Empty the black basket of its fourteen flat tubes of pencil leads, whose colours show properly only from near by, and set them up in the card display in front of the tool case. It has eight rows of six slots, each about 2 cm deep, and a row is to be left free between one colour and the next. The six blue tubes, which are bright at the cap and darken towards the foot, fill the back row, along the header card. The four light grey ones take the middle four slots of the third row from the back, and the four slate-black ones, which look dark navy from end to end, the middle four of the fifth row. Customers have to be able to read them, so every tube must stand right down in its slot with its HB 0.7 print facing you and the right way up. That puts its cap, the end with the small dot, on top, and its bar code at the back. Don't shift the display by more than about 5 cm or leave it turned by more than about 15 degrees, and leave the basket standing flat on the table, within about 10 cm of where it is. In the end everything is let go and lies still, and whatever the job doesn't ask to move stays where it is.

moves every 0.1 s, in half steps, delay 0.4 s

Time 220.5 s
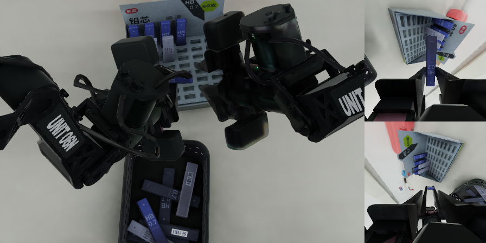C566 R507665342444567550523570432032 L497675347540553575475428564018

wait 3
R491508504501498502500
R484516512503496500500
R482520516
R482520516503498500500
R485516514
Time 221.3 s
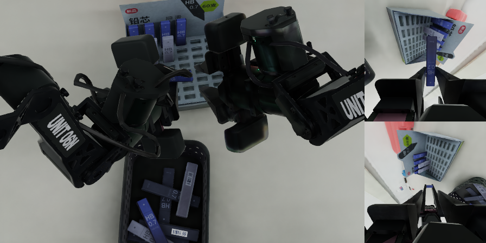C566 R507665342444566550522570432032 L497674348540553575475427564018

R488512511
R493506508500500500467
R498504504500500500467
R498502501500500500480 L502500499502500499514
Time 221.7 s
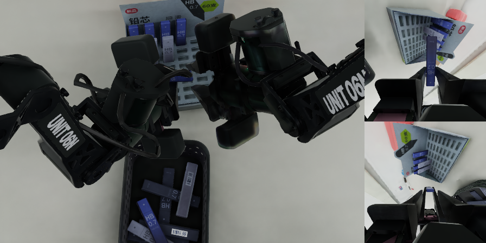C566 R504669344443565550523571434032 L497674348540553575475427564018

R501502502500500500483 L500502500502500499513
R498498501500500500483 L500498497500500500512
R500500500500500500483 L498498497
L493492488
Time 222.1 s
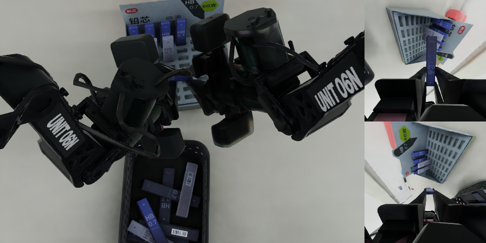C566 R503670345442565550523571434017 L497674348539552576475427564018

L488486481
R509488506506494491490 L489490466500508513500
R517476510510486480490 L495494459499518526500
R522472526514480475490 L499504456497524532500
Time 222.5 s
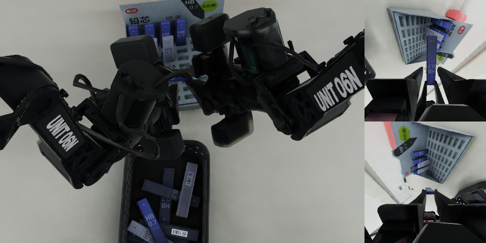C566 R503670346442565550523571434017 L496674347539552575475427564030

R523474538515478474490 L503510460497524532500
R523482548514478472490 L507514462497524532500
R519486548514476472490 L510514463497526532500
R517494547514476472490 L509516466497526532500
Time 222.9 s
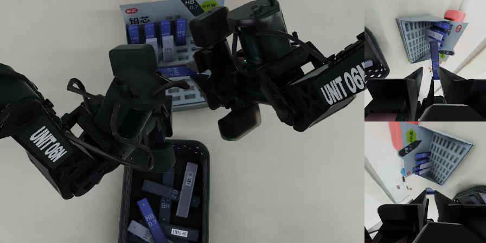C566 R505667347445567549533572439017 L495672341539557572487426566030

R516498548513476473490 L511516467497528530500
R512500546513476473490 L510514470497528530500
R512500543513474473490 L509514471496530528500
R512500543513474473490 L510514473495530526500
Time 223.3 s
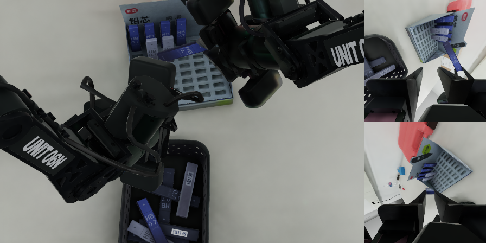C566 R509664355450572547553569451017 L496674334537567564512428568030

R514500542510474473490 L511514474495530526500
R513502540510474473490 L508516474495532526500
R511500539511474474490 L511514474496534525500
R513500538511474474490 L509514476495534524500
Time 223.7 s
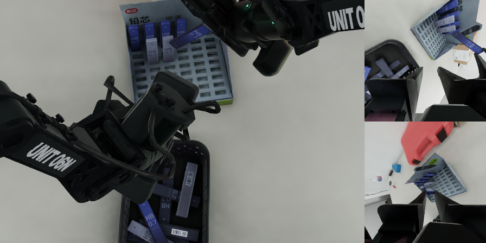C566 R512664365456578545574560470017 L498678327534577554543436564030

R512500536508474474490 L508514477494532522500
R508504534508472474490 L506514478494534522500
R507508532507472475490 L507514480494534522500
R502518526506476478490 L508514481493536520500
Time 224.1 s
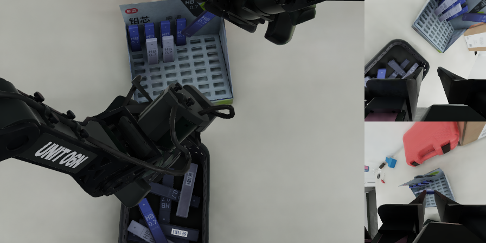C566 R514664373462582542587547488017 L499680322531585543566448554030

R500524520505480484490 L507512482492536519500
R495530514503490490490 L506512485492536516500
R492530509 L505514484490538517500
R495518504 L506506491494522509500
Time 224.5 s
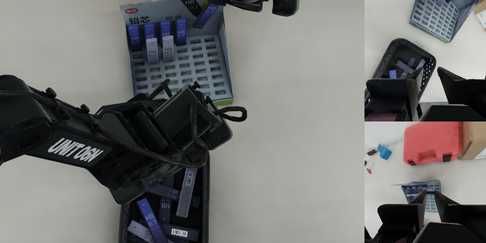C566 R516666379468586539595532508017 L501683318526591533584462538030

R494514502 L504508492494522509500
R494516502 L503510490494524509500
R494514502 L502506493496524508500
R495510504 L502506496495522506500
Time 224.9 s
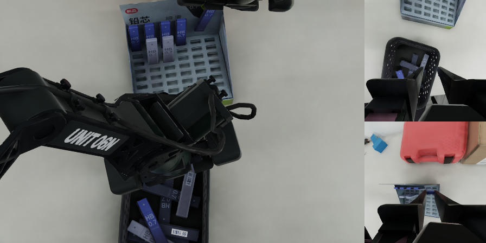C566 R515672381471587538596526515017 L502685314522595521595474518030

R495510504 L504506495493522508500
R497510502 L504508495493524508500
R498506501 L503506498496514505500
R497508500 L502508496496514505500
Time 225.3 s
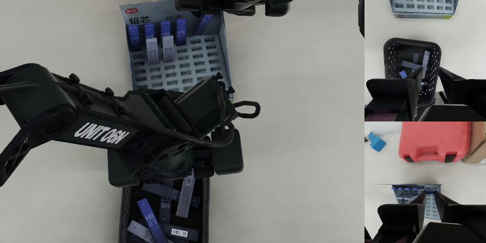C566 R515675382471587539596526515017 L502686313520597514598480505030

R496512501 L502510496496520505500
R497510502 L500510497495520504500
R498504501 L502506499497510502500
hold
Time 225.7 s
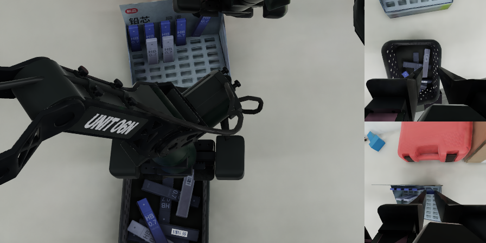C566 R514676382471587539596526515017 L502687312516598507598484493030

hold
hold
hold
hold
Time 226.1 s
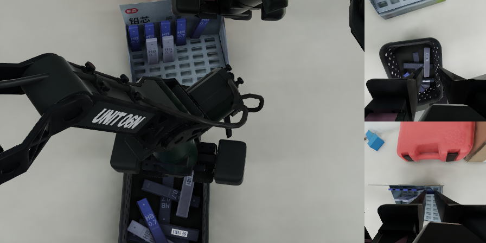C566 R514678382471587539596526515017 L502689311515599503598486484030

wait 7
R501504494 L500506500
R502508489497500502490 L501510502
R500510490 L500520500
R500506497 L500524500
R500506500 L502528499
R500508500 L500528500
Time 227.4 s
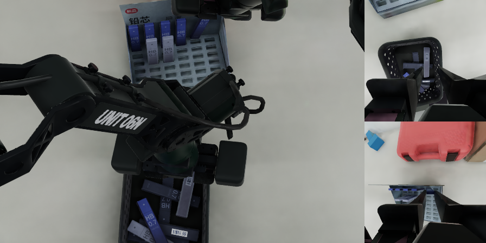C566 R514678381471587539596526515017 L502689311515599503598486484030

R502510499 L500530500
R502506499 L500528500
R497504500 L503528500
R500506500 L501526502
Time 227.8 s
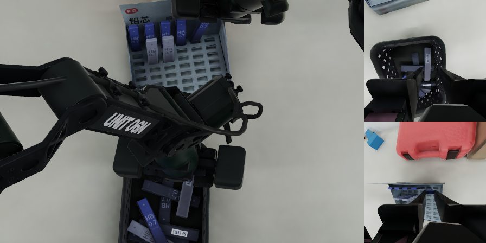C566 R514679381470587538595526514017 L502694311515599503598486484030

R501504502 L503522500
R504502505 L503520500
R506504501 L502520499
R507504500 L502518499
